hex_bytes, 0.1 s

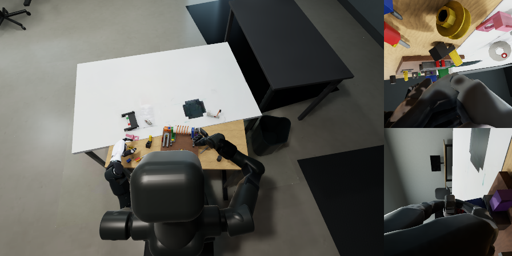R 45 1027 544, -42 7 90, 1 100 -7, 11, tips -22 112 161, -23 144 179, -27 98 112, -46 102 113, -63 103 107. L -326 1039 442, 76 45 47, -44 -17 88, 45, tips 48 103 159, 50 171 163, 42 111 102, 62 113 95, 77 117 89. Camera 1125, 1 88 47, 100 -2 0

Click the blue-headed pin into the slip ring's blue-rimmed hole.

800800800800800800FFF8008008008008008008008008008008008008008008008BF79475E79083775E4A7800800800800800800800800800800800800800800800
